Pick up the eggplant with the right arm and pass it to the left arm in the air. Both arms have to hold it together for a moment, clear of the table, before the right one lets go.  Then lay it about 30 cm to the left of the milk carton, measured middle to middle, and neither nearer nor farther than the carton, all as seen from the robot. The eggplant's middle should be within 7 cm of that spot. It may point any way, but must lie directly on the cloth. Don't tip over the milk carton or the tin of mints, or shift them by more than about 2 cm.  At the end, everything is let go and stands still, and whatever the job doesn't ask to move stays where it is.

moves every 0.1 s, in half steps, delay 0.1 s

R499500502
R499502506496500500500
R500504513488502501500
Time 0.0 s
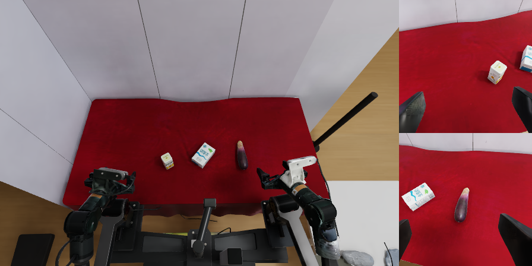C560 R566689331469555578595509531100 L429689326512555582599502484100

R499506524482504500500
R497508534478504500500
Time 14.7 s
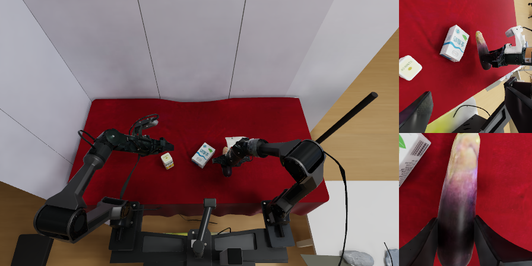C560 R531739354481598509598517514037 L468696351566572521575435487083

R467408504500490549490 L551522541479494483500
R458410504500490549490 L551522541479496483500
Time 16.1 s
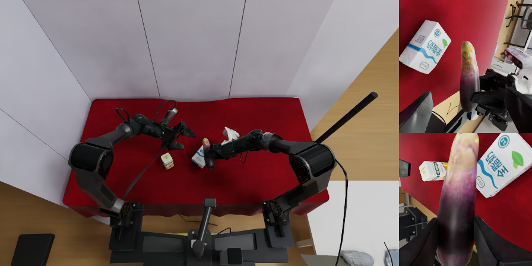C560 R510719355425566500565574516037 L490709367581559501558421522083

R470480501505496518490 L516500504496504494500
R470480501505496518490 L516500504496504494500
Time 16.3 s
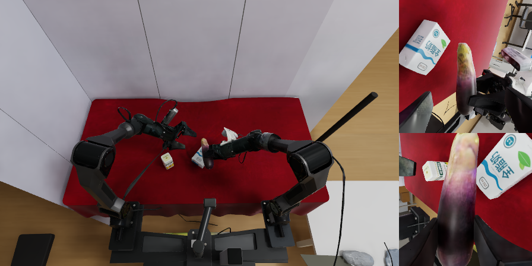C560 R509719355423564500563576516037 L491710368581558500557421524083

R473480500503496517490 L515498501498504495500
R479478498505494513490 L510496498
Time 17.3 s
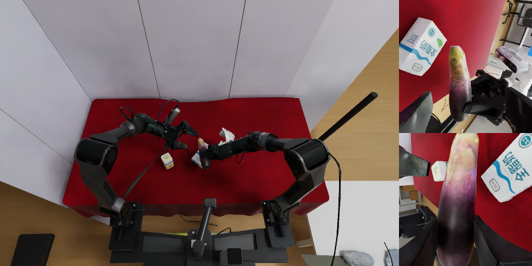C560 R506718354419558499558580517037 L493711368583556497555420524083

R498492504
R499496502
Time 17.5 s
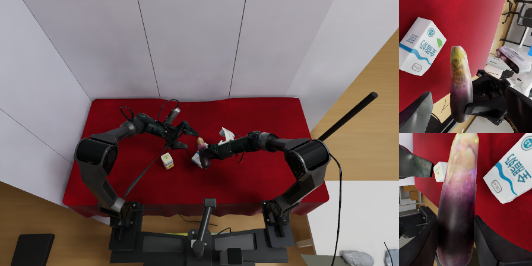C560 R505718355419558499557580518037 L493711368583556497555420524083

hold
hold
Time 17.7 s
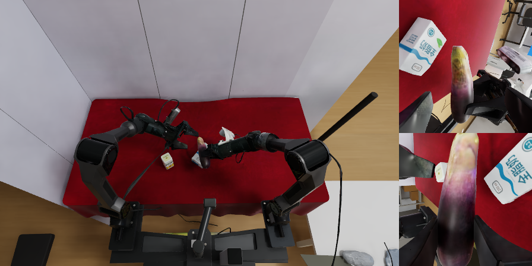C560 R505717355418558500557580518037 L493711368583556497555420524083

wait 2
L520516492
L537530485499498497500
L538538483
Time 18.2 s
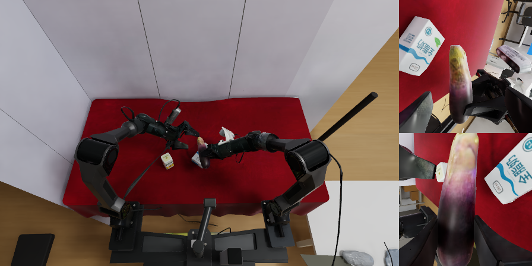C560 R505717355418558500557580518037 L495710368583555497554419523083

L533544487
L527542495498496504500
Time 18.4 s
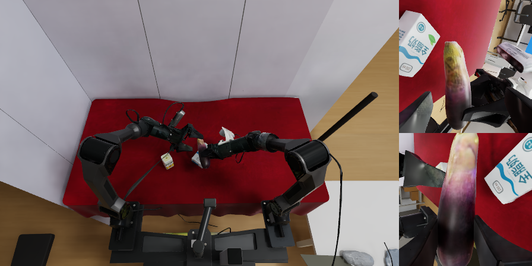C560 R505717355418558500557580518037 L499712366584554497553418523083

L521538497
L517534497498496504500
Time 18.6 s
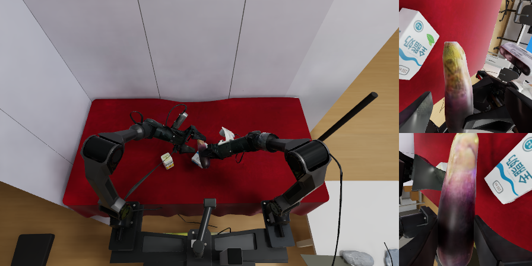C560 R505717355418558500557580518037 L501715365584554497553418523083

L513530497
L510528498498496504500
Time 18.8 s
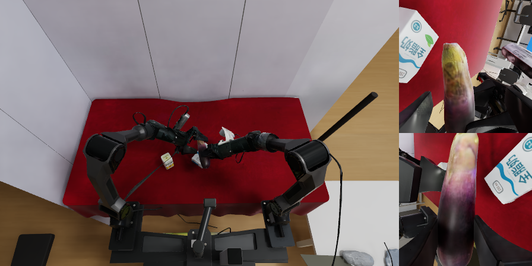C560 R505717355418558500557580518037 L503716365585553497552418523083

L508528497498496504500
L506528496497496505500
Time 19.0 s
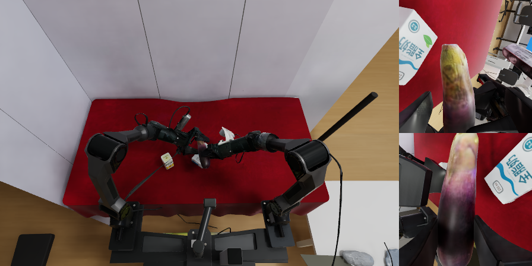C560 R505717355418558500557580518037 L505717365585553498552418523083

L506528496497496505500
L504526497497498505500
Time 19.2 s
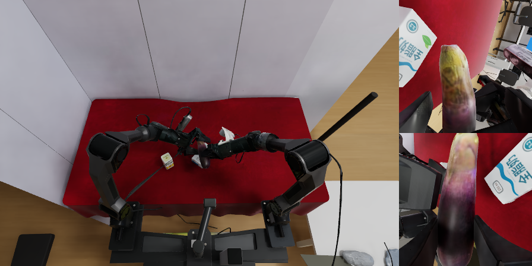C560 R505717355418558500557580518037 L506718365585553498552418523083

L499522497498498504460
L494518499498498504460
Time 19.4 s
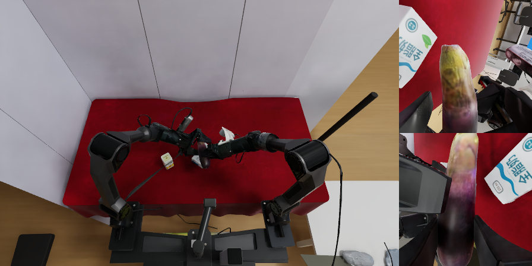C560 R505717355418558500557580518037 L507719365585553498552418523075

L493516501498498504460
L496512498498498504460
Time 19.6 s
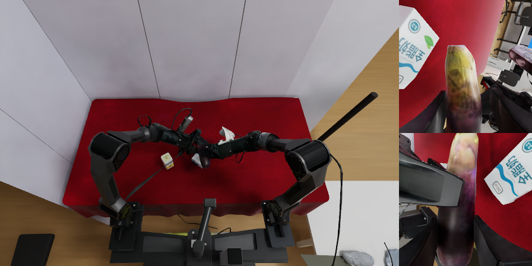C560 R505717355418558500557580518037 L506720365584554498553418523042

L499504497497498501465
L499502497497498501470
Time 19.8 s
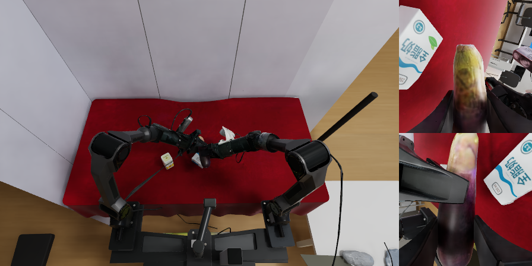C560 R505717355419558501557580518037 L506721365584555498553419524031

L499502497499498502470
L499502497499500502470
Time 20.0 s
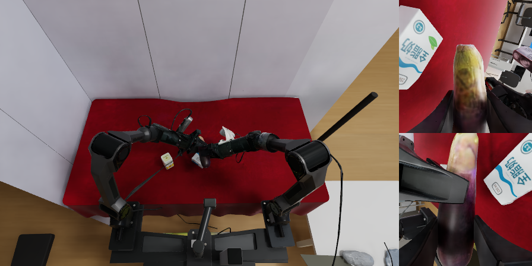C560 R505717355419558501557580518037 L506721365584555498553419524031

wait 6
R498500499500498500540
R500500500500498500540
R500500500500498500534
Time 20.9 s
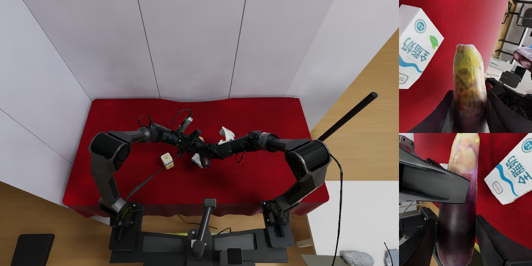C560 R505717355418557500557581518054 L506721364583555498554419525031

R504504504501500498514 L498500504
R506506505 L497498505
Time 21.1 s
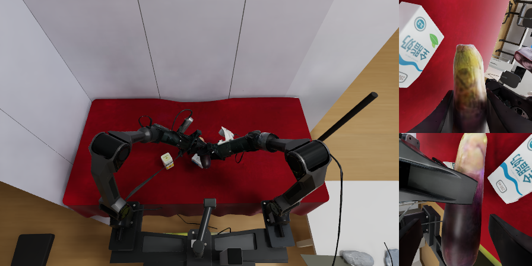C560 R504716354418557499556581518076 L506721364583555498554420525031

R506506505 L498498504
R504504506 L498498504
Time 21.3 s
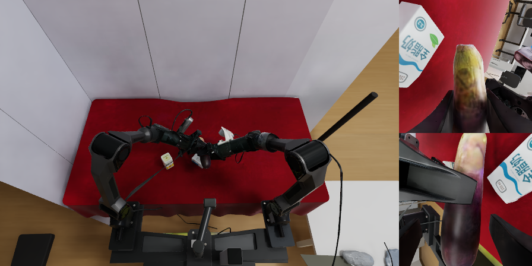C560 R505716354418557498556581518077 L506721364583555498554420525031

R502502505 L498498504
R528486503 L494498504
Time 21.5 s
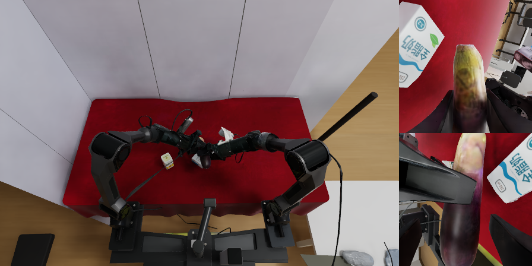C560 R505717354418557498556581518077 L506721364583555498554420525031

R553468502 L489498504499500502490
R571454497 L469496505498498508490
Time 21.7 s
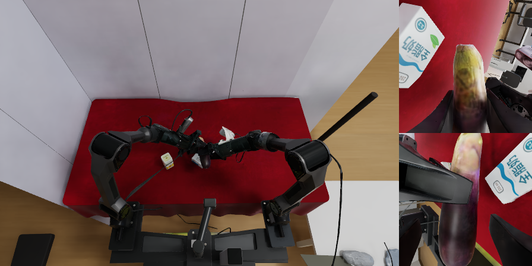C560 R507716355418558499557580518077 L506721364583556498554420524031

R572448489 L453492505497498514490
R556458486 L455492505496498513490
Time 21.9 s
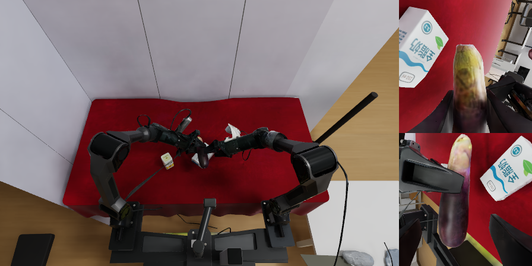C560 R513712356418558500557580519077 L503721365582558498557421524031

R543466486 L444494506494498517490
R537470489 L432492506495498520490
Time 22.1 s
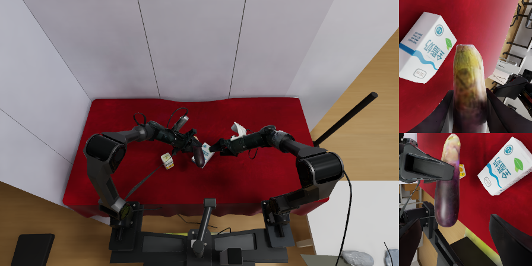C560 R518709356418558500557580519077 L499721365579562498560424525031

R536468491 L420488509495498524490
R531470495 L416490512496498527490
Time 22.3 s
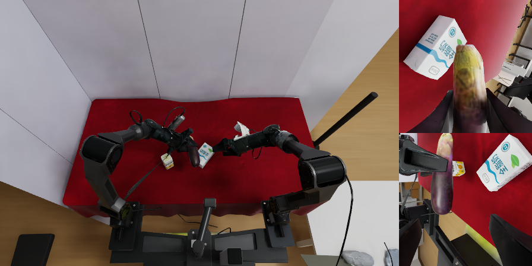C560 R521707355418558499557580519077 L493721366575566498565428526031

R525474495 L414492511496498527490
R521478495 L414494511496498527490
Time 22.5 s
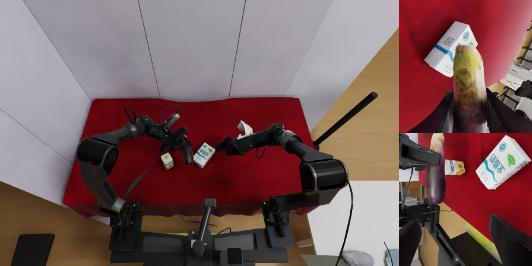C560 R523705355418558499557580519077 L485721367569572497570434527031

R513482495 L412496510494498526490
R506488496 L411500512494496526490
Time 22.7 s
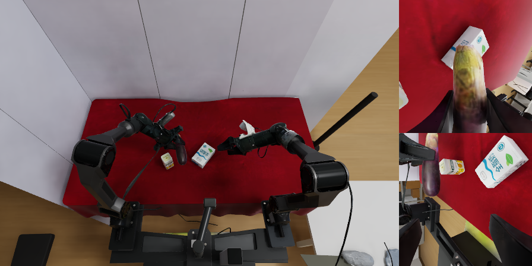C560 R525704355418558498557580519077 L478720368564577497575440528031

R502490496 L411502512496496527490
R499490497 L411506512495496529490
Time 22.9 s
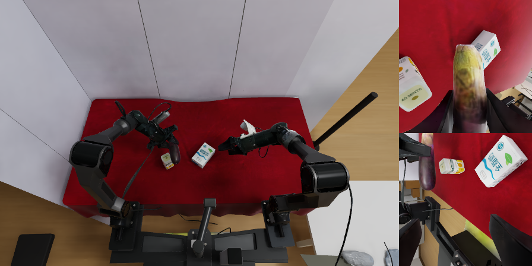C560 R526704355418558498556580519077 L470721369558582496579446529031

R499490497 L413508513495498529490
R499492497 L413510513496496527490
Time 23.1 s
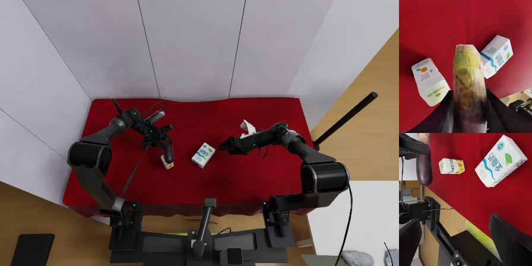C560 R526704354418558498556580519077 L463722370551586495583453530031

R499494497 L413518513496496527490
R500496500 L413526513495496529490
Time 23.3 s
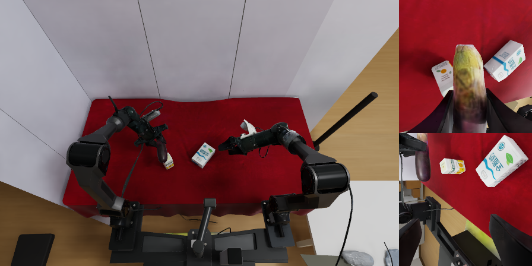C560 R526703354418557499556581519077 L456722371544590495586459530031

L416530512495496529490
L420542512493496528490
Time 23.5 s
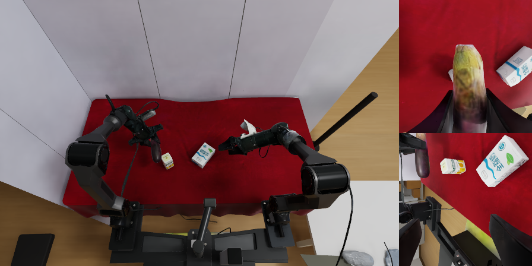C560 R526703354418557499556581518077 L449724372537593494589466531031

L423550511493496528490
L427556513495496529490
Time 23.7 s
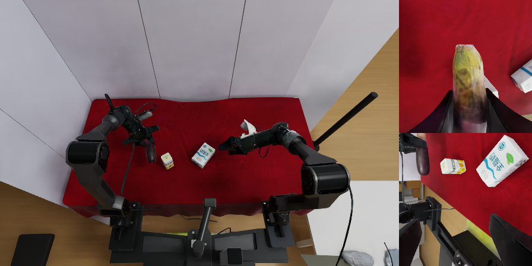C560 R526703354418557499556581518077 L442727372530595492591474532031

L434564516497494530490
L442572518498494530490
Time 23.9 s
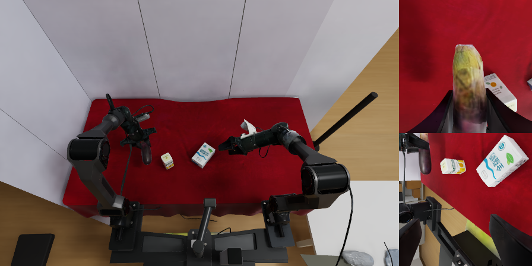C560 R526703354418557499556581518077 L436731372522597490593482532031

L451574514497494528490
L465558507499496520490
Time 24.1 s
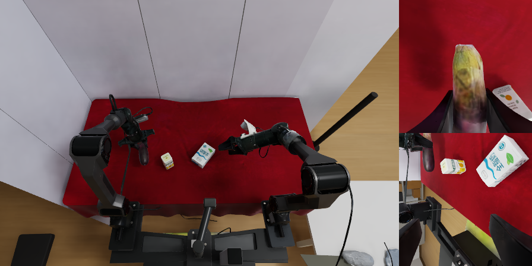C560 R526703354418557499556581518077 L432737373514598490594490533031

L479552503498496513490
L487550503500498509490
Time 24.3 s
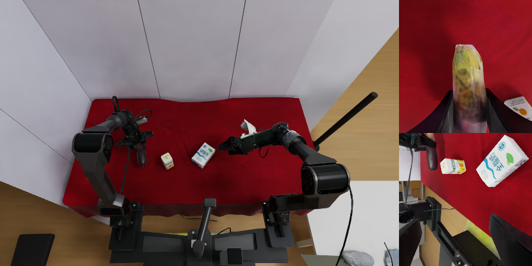C560 R526703354418557499556581518077 L429741374509599489594495534031

L492550503499498506490
L495544502
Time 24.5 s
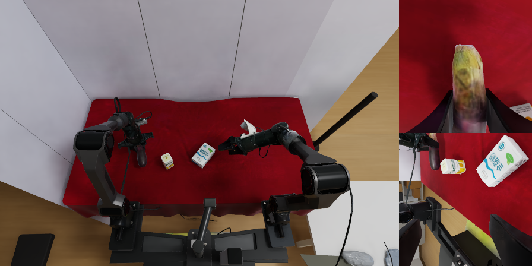C560 R526703354418557499556581518077 L428744374508599489594496534031

L497538501
L497532501500498504490
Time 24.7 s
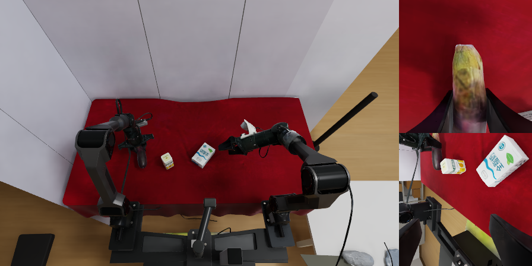C560 R526703354418557499556581518077 L427747374507599489594497534031

L498528499
L496528498
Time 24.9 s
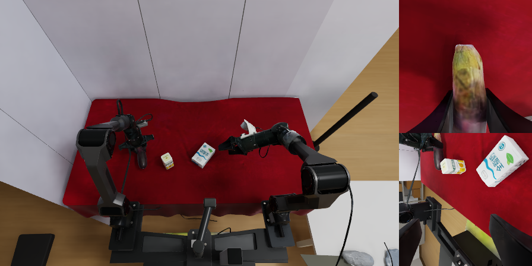C560 R526703354418557499556581518077 L427749374506599489594498534031

L498528499
L498528499
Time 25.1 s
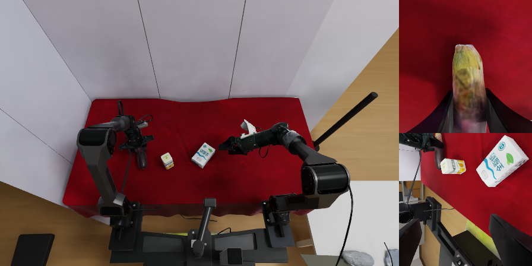C560 R526703354418557499556581518077 L427750374506599489594498535031

L498522499
L499516497
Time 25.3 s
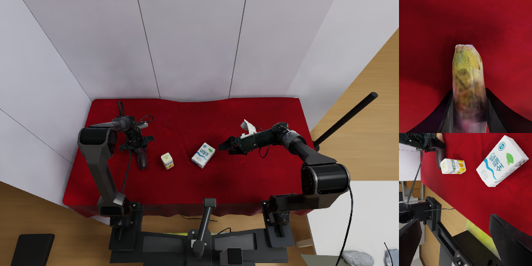C560 R526703354418557499556581518077 L427752374506599489594498535031

L499512497
L499512497
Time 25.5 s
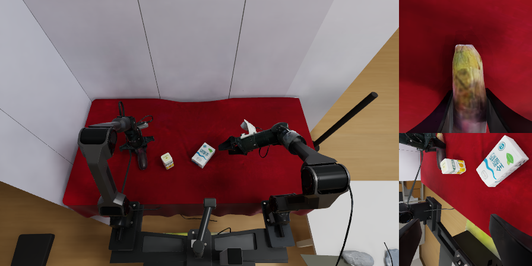C560 R526703354418557499556581518077 L427752374506599489594498535031

L499510497
L499510497
L499510497
L499508497
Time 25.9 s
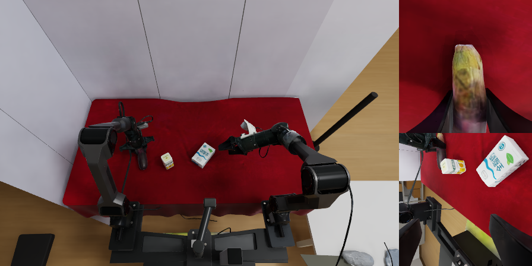C560 R526703354418557499556581518077 L427752374505599489594499535031

L501506498
L501506498
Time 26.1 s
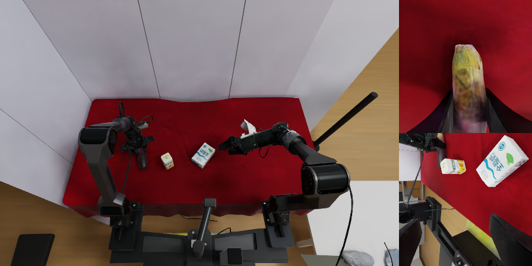C560 R526703354418557499556581518077 L427752374505599489594499535031

L501504498
L501504498
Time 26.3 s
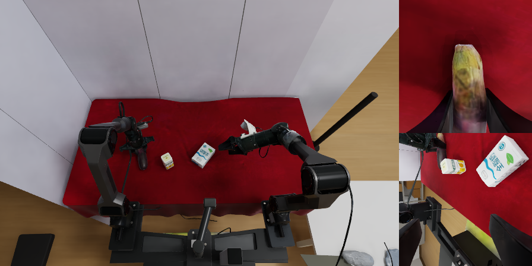C560 R526703354418557499556581518077 L427752374505599489594499535031

L502502501498498499540
L504498502499498497540
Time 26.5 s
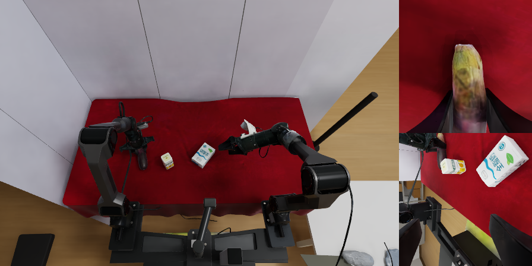C560 R526703354418557499556581518077 L427753374505599489594499535035

L504490500499498497540
L503476504501498498520
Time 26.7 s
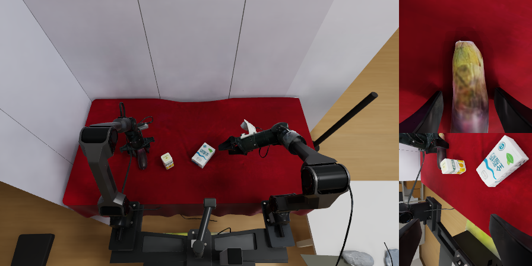C560 R526703354418557499556581518077 L427754374505599488594499535066

L501438503501498498505
L502402505
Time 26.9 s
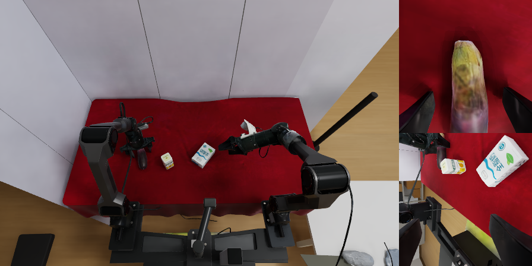C560 R526703354418557499556581518077 L427753374505599488594499535078

L502370505
L501358507
